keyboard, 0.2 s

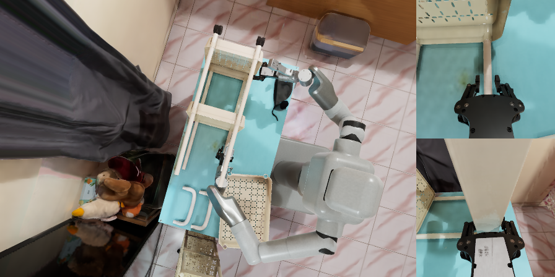R 211 1483 404, -89 37 26, 28 0 96, 48. L 83 1611 11, 15 71 69, 96 6 -27, 32. Camera 1648, -1 100 5, 100 1 0

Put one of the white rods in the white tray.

R> x44 L> d1 f10 w8 x6
